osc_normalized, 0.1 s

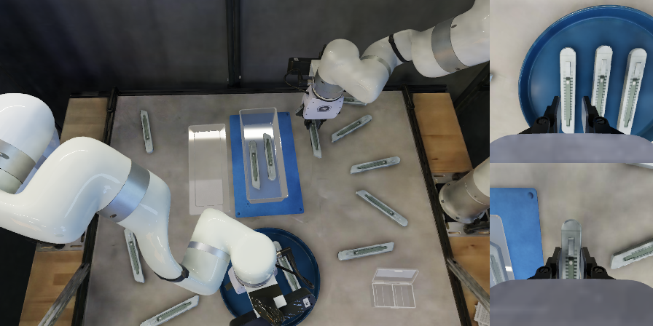R 236 -149 60, 0 7 -100, 4 -100 -7, 22. L -196 46 68, 0 0 -100, 38 -92 0, 26. Camera -323 60 978, 43 -1 -90, -3 -100 -1

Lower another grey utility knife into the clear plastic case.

[0.000, 0.000, 0.000, 0.000, 0.000, 0.000, 1.00, 0.003, -0.002, -0.001, 0.000, 0.000, 0.000, 0.43]
